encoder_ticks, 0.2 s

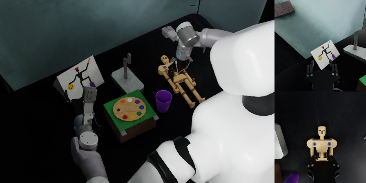R joints 61 27 -71 -61 125 49 -59, 528 -169 19, 15 -1 -99, 0 -100 1, 35. L joints -11 35 26 -82 -17 -6 3, 563 265 94, 96 -21 -16, -25 -92 -30, 72. Camera -246 435 1118, 55 -29 -79, -46 -89 1
2739,2355,1241,1357,3469,2610,1374,35,1923,2442,2347,1115,1859,1975,2077,72

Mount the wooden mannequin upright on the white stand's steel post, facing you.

2738,2356,1241,1354,3468,2607,1379,13,1923,2442,2347,1115,1859,1975,2077,72
